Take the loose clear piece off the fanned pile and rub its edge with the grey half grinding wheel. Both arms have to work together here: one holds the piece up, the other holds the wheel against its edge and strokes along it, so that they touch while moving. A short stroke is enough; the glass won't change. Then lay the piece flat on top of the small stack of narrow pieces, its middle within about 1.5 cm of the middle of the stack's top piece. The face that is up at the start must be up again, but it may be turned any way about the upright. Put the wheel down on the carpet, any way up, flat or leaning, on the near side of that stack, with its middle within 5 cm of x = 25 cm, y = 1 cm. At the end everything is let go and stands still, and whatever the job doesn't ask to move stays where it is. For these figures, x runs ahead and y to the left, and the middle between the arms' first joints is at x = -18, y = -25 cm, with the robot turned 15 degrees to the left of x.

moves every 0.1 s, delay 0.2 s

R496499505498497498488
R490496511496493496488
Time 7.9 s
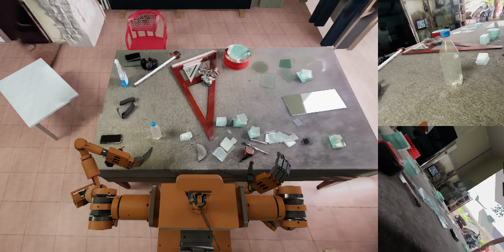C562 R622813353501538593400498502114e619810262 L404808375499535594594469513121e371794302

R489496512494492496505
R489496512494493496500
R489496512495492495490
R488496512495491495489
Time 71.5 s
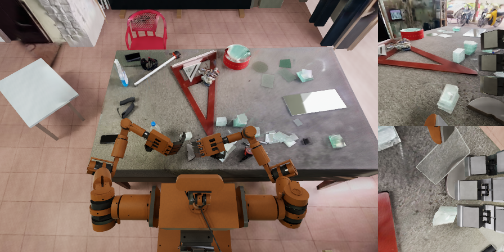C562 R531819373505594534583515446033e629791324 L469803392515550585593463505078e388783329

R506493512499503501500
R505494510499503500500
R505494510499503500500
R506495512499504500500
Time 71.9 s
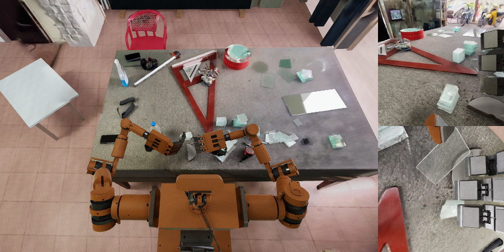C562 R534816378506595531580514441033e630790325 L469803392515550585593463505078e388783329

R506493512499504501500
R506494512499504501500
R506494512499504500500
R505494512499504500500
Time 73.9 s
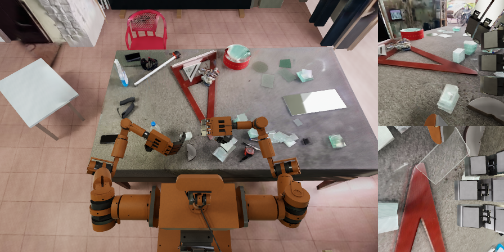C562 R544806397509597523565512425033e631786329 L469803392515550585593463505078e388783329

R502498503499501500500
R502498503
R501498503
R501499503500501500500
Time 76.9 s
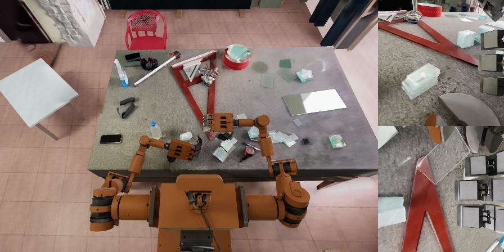C562 R546804402510597521562511422033e628785330 L501829383488569572582467546078e411801309

L502501499
hold
hold
hold
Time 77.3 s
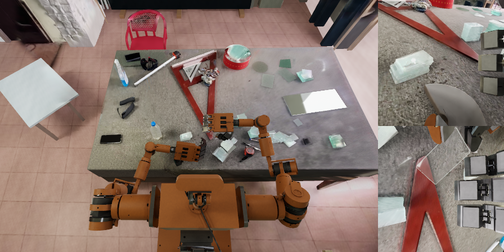C562 R546804402510597521562511422033e628785330 L504831382485571569579468551078e418804302

hold
L501501500
L501502501500500502500
L501502501
L501502502500501502500
L501502501
L500502501500500502500
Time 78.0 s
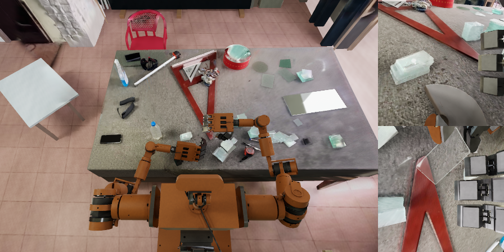C562 R546804402510597521562511422033e628785330 L504832383483571569580469551078e418803303

L500502500499500502500
L501502501
L501501501
L500502500
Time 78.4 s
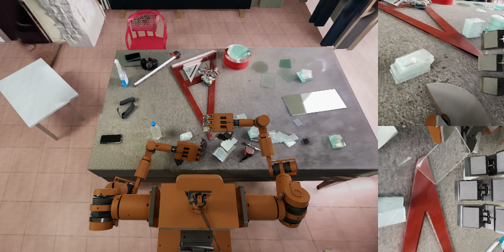C562 R546804402510597521562511422033e628785330 L504833383482571568581472551078e418803304

L500502500
L500502500
L500503500
L500503500
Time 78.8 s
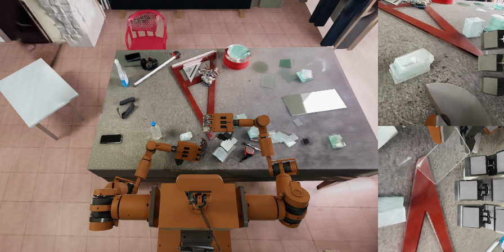C562 R546804402510597521562511422033e628785330 L504833383482571568581472551078e418803304

L500502500
L500502500
L500502500
L500503500
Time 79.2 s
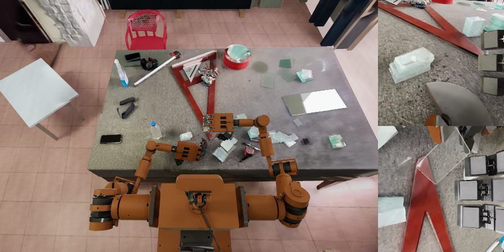C562 R546804402510597521562511422033e628785330 L504834383482571568581472551078e418803304

L500503500
L500503500
L500502500
L500502500
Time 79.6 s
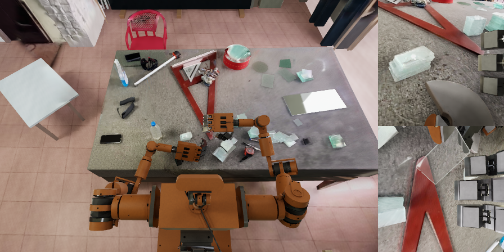C562 R546804402510597521562511422033e628785330 L504835383482571568581472551078e418803304

hold
L500502501
L500502501
L500500500
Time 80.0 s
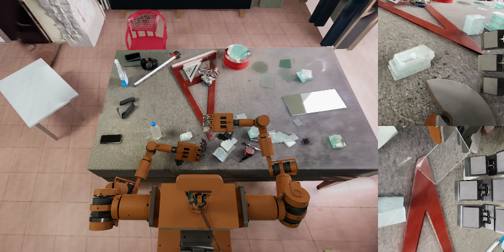C562 R546804402510597521562511422033e628785330 L504836383482571568581472551078e419803304

L500500500
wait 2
L500500500500500500492
L500499500500500500492
hold
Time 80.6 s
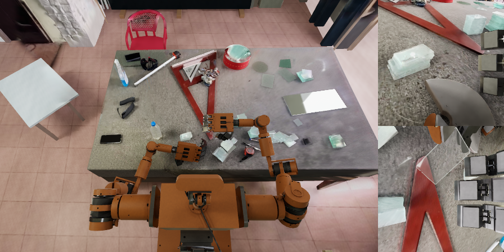C562 R546804402510597521562511422033e628785330 L504836383482571568581471551072e419803304

hold
hold
hold
hold
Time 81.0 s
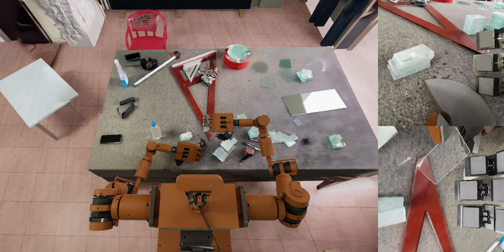C562 R546804402510597521562511422033e628785330 L504836383482571568581471551069e419803304

hold
hold
L500501500
L500502500
hold
L500502500
L500502501
L500502500
L500500500
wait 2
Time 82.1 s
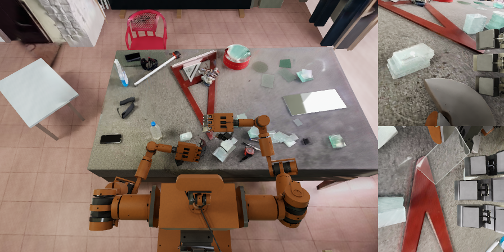C562 R546804402510597521562511422033e628785330 L504837383482571568581471551069e419803304

hold
L500501500500500500494
L500501500500500500494
L500501500500500500489
L500500500500500500487
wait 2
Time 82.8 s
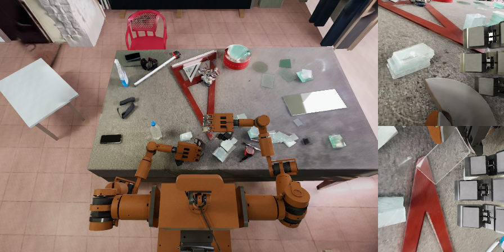C562 R546804402510597521562511422033e628785330 L504837383482571568581471551051e419803304

hold
hold
hold
hold
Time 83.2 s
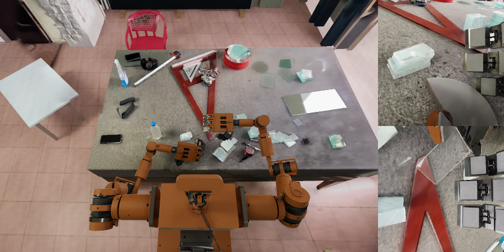C562 R546804402510597521562511422033e628785330 L504837383482571568581471551049e419803304

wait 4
L500497500
L500493500
L500495500
hold
hold
hold
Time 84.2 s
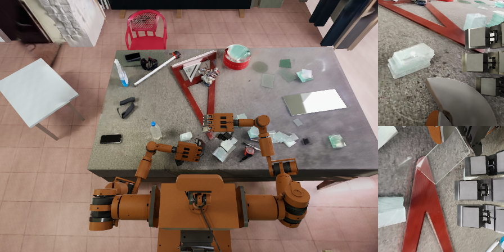C562 R546804402510597521562511422033e628785330 L504836383482572567581472552049e419803304

L501492499503504501500
L501485499505508502500
L504481497508512503500
L506480496510514504500
L509480494510515505500
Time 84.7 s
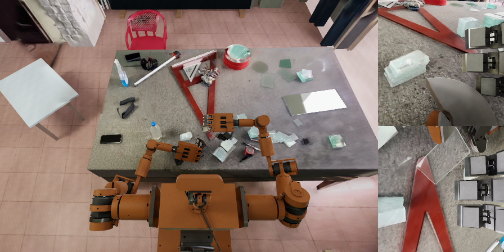C562 R546804402510597521562511422033e628785330 L505831382487566574586471541049e418801308

L511480494510515505500
L513481495510515505500
L514482495511515505500
L517483496511515504500
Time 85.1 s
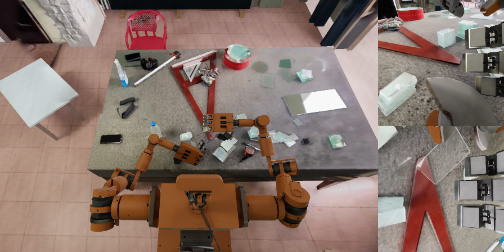C562 R546804402510597521562511422033e628785330 L508824380499556583594473520049e418797315

L518484497510516504500
L520484499510516505500
L521484501510515505500
L521485502510515504500
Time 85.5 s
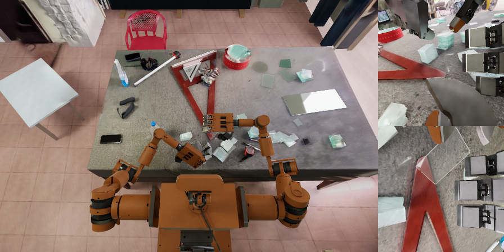C562 R546804402510597521562511422033e628785330 L517816378518542589597479491049e423789326

L522485503511515504500
L516490503508511503500
L509494502504506502500
L506497502502504502500
